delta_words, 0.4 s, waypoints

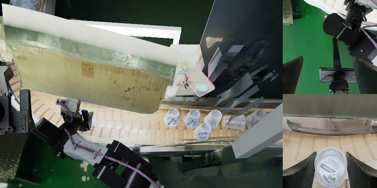R -229 749 367, 25 26 93, 97 -4 -24, 49. L -334 499 206, -5 89 46, 100 2 7, 87. Camera 811, 0 86 52, 100 0 0

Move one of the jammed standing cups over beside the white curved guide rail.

R down 2 away 1 tipaway 1 cw 1 tipleft 1 close 12 L right 0
